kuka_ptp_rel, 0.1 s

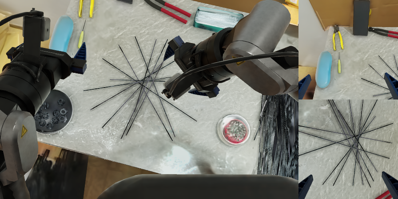R joints -51 -46 39 -104 112 -83 12, 400 -75 186, 11 35 -93, 71 62 32, 101. L joints -7 10 6 -138 -162 -80 -87, 445 210 263, 83 -14 -54, -18 -98 -1, 101. Camera 149 7 860, 26 -1 -96, 1 -100 1

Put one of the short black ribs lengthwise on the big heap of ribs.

R: PTP_REL {A1 -4.05, A2 4.55, A3 3.99, A4 4.41, A5 1.11, A6 -1.59, A7 -4.82}
